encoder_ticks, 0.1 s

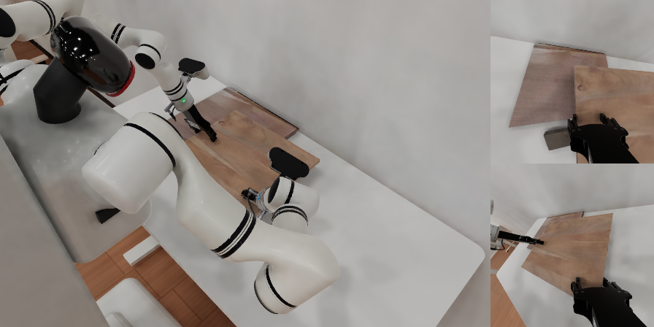R joints 14 83 -128 -94 70 38 9, 334 -143 81, 34 51 -79, 32 -85 -42, 59. L joints -57 -81 152 82 -62 -47 -67, 422 149 87, 33 -16 -93, 1 -99 17, 59. Camera -174 -562 894, 52 47 -71, 68 -73 1
2208,2991,589,980,2841,2481,2153,59,1403,1127,3780,2980,1345,1513,1283,59

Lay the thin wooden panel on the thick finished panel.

2284,3054,594,1018,2820,2487,2188,59,1431,1143,3763,2965,1338,1579,1322,59
